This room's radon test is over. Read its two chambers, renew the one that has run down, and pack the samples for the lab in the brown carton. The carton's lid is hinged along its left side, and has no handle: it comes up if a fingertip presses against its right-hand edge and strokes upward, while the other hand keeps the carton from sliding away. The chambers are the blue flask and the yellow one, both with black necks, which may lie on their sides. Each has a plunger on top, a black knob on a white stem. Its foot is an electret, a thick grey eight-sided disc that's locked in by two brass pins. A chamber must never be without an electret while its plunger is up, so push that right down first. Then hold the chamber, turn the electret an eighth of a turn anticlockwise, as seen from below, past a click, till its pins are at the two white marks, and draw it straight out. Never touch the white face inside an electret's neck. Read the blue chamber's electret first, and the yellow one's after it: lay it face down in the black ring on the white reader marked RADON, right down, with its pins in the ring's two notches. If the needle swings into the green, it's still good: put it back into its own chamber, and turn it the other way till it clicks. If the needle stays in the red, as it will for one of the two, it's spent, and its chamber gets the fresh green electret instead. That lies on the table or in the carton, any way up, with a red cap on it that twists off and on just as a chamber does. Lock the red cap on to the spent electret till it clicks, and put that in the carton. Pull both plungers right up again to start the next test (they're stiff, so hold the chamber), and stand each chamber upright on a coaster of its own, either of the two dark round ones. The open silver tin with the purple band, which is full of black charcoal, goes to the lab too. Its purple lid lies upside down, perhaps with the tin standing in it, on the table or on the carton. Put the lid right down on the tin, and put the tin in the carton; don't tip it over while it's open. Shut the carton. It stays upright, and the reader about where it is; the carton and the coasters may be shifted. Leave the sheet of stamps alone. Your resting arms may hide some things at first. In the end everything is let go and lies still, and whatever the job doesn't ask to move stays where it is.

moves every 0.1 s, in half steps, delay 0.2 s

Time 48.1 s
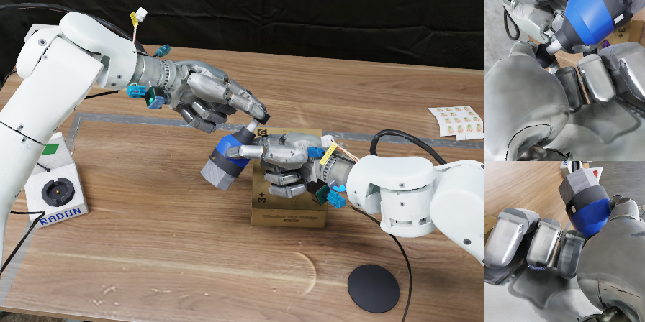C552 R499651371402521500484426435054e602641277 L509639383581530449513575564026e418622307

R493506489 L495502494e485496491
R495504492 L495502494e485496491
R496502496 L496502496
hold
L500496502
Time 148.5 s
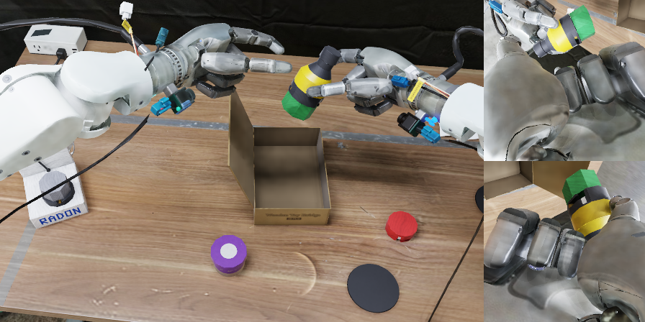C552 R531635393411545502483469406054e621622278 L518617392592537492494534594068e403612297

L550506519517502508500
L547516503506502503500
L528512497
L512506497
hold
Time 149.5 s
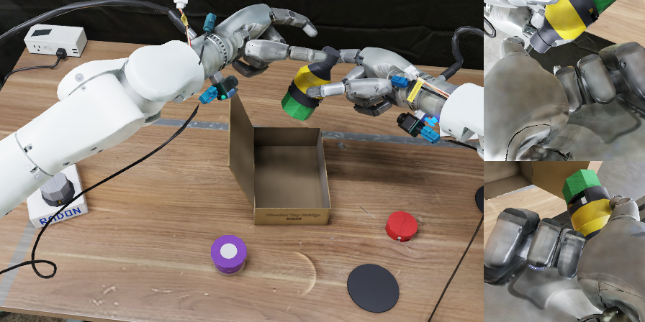C552 R531635393411545501483469406054e621622278 L531620397590544498493520598053e412615306

L514512499
L514512499
L516510498
L514508499
L514508499
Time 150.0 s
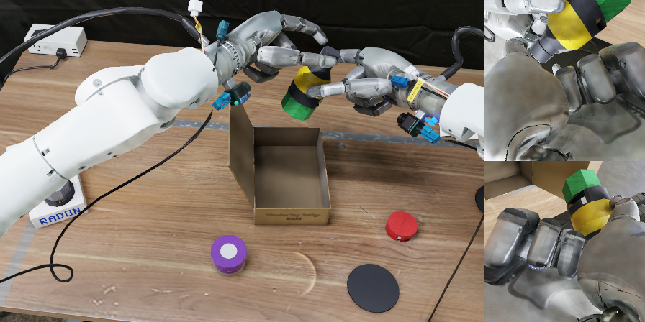C552 R531635393411545501483469406054e621622278 L534622397590543498493520598053e415617307

L510506499
L504504498
hold
hold
hold
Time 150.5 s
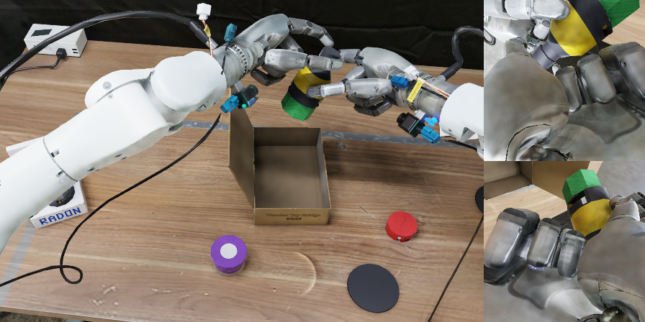C552 R531635393411545501483469406054e621622278 L536622397590543498493520598053e416618308

L500502500500500502460
L500502500500500502460
L500500500500500500477
L500500500500500500477
L500500500500500500477
hold
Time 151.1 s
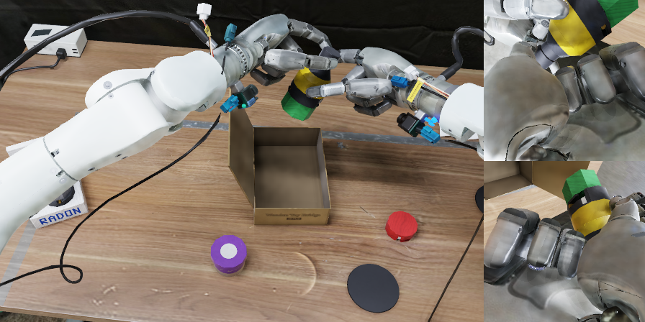C552 R531635393411545501483469406054e621622278 L536623397590544498492520598026e416618308

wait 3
L504490502
L506480503
L513468507
L515458509
L515458507
L513462507
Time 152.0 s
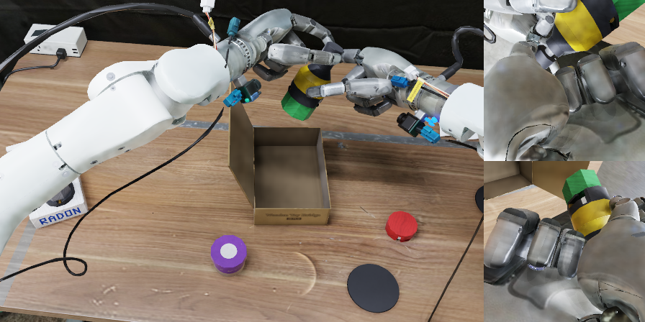C552 R531635393411545501483469406054e621622278 L538619398589545498492521597026e418617310

L513460507
R498506498 L515452507
R495508494 L513458505
R493512493 L510464503504502496490
R493516491 L504478500504502496490
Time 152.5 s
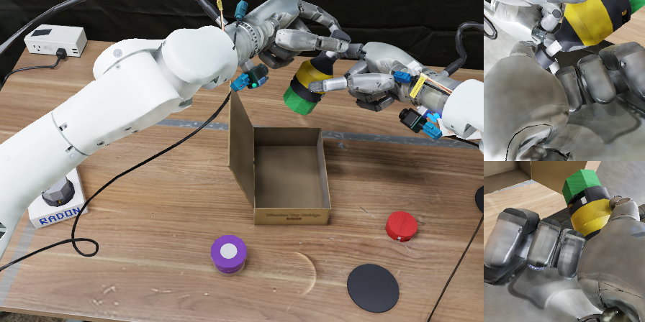C552 R532632394411545503482471406054e621622278 L539616399589546497491522597026e420615313

R493518489 L502488498506500495490
R493518489 L502494496506500495490
R493516491 L500498496
R493512493 L500498496
R495506494 L500498498
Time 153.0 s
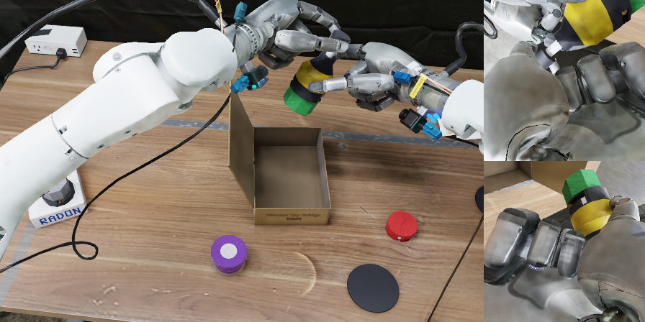C552 R531633394411545502482470406054e621622278 L539617399589545498491522597026e420615312

R498502496 L500500498
L500498498
hold
R500496502 L502494500
R500496502 L502494500
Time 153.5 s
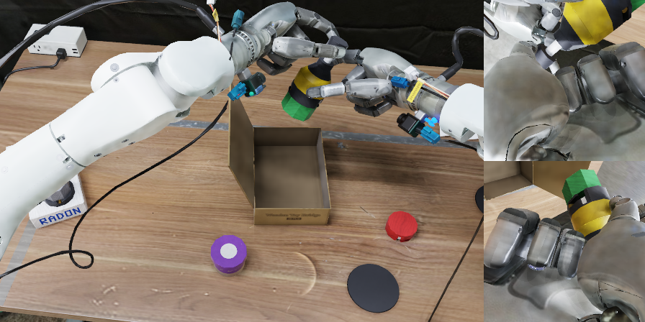C552 R531635393411546501483469406054e621622278 L538618398590544498492521597026e419616311

R500496502 L502494502
R500496502 L502494502
L502494500
L500496500
L500496500
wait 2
L500498500500500500532
L500498500500500500532
L500498500500500500524
R504498504 L498508500498500502505
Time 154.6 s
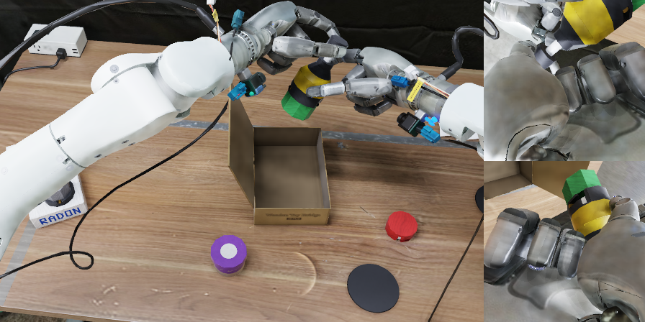C552 R530635392411545501484469406054e621622278 L539616399590543498492519598049e419616311

R504498504 L498510500
R504498504 L500508500
R504498502 L500508500
L500504500
hold
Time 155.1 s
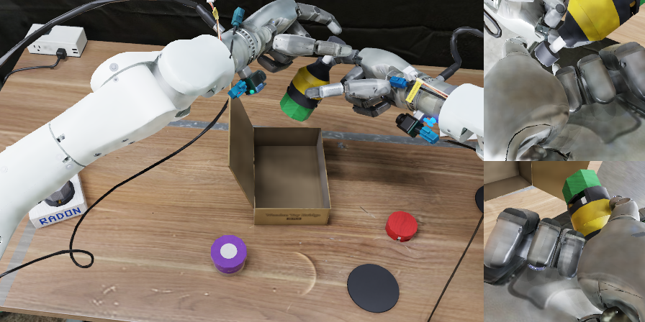C552 R531635393411545501483469406054e621622277 L538617399590544498492520598053e419616311

R514528482504496498490 L494498501
R524556463505490493490 L486494499
R538586438507484489490 L480490502
R546594423509480487490 L480488502
R553598412509480485490 L480490500
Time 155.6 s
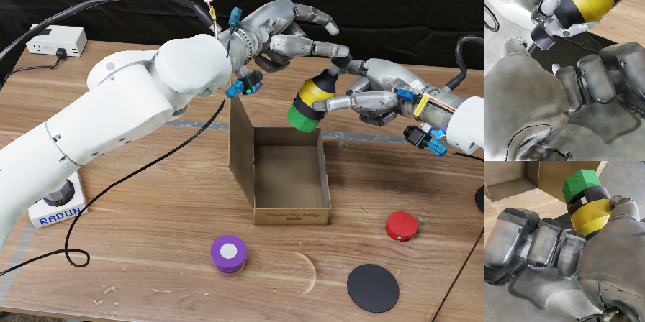C552 R535642386413549498489476404054e624622270 L536617399590544498492520598053e418615310

R553594410511480485490 L482490500
R553588406511480485490 L482490500
R555584406510480483490 L484490500
R554582404510480483490 L484490500
R554580404510480483490 L486492499
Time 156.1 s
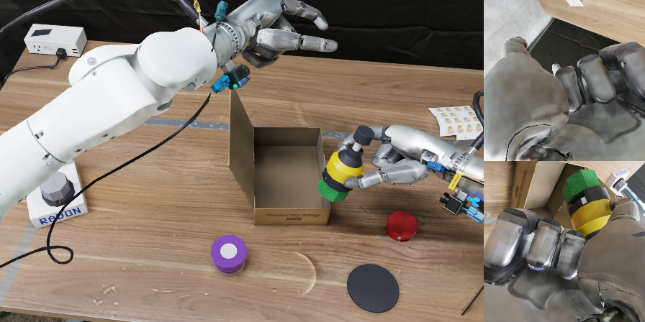C552 R548663364422562489505489401054e631618255 L532614399590544498492520598053e415614309

R553578408510480483490 L486492499
R549576412510482483490e504496463 L488492499
R541572427511486485490e499506468 L488492499
R534566440511488487490 L490494499
R521562466505492491490 L490494499
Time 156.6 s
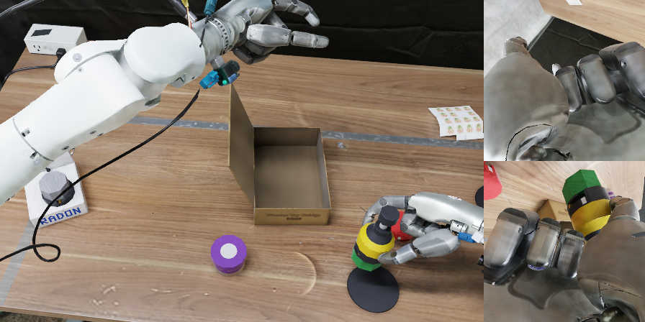C552 R559681342436575485522499402054e633615246 L529613399590544498492520598053e413613308

R511560485502496496490 L492494499
R502546496 L492494499
R500534502 L494496499
R500516504e487526495 L496498498
R498504502e493516493
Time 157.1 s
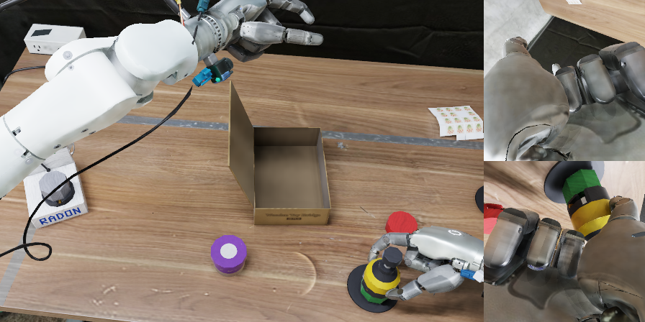C552 R562694337440579484526501403054e632620244 L527612399590544498492520598053e411612307

hold
hold
hold
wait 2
R500502500500500498529 L500500500500500500516
R500502500500500498529 L500500500500500500516
